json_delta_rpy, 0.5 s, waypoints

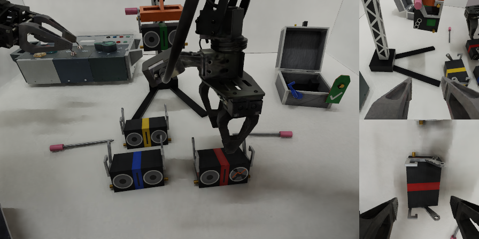R 154 -64 88, -14 -2 -99, 98 14 -14, 67. L 332 232 178, 15 -92 -36, -99 -16 -1, 35. Camera -108 0 315, 79 2 -61, 1 -100 -2

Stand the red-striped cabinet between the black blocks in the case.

{"right": {"position": {"x": -6.0, "y": 0.5, "z": -57.9}, "rotation": {"roll": 0.4, "pitch": 0.5, "yaw": -0.9}, "grip": 1.00}, "left": {"position": {"x": 0.0, "y": 0.1, "z": -0.1}, "grip": 0.54}}
